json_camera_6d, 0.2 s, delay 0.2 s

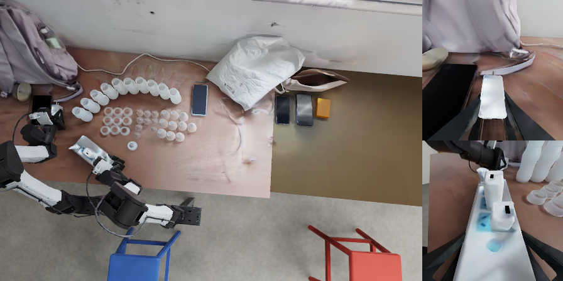R -498 106 1089, -72 -44 54, 60 -79 14, 81. L -746 -139 1130, -4 -85 53, 100 -5 0, 28. Camera 1115, 0 -17 -99
{"right": {"position": [-0.498, 0.106, 1.089], "rotation": [-0.362, -0.425, -0.829, 0.597, -0.789, 0.144], "gripper": 0.081}, "left": {"position": [-0.746, -0.139, 1.130], "rotation": [-0.024, -0.529, -0.848, 0.999, -0.049, 0.003], "gripper": 0.028}}

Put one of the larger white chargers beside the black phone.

{"right": {"position": [-0.481, 0.119, 1.111], "rotation": [-0.402, -0.443, -0.801, 0.601, -0.788, 0.135], "gripper": 0.059}, "left": {"position": [-0.747, -0.138, 1.131], "rotation": [-0.027, -0.537, -0.843, 0.998, -0.058, 0.004], "gripper": 0.053}}
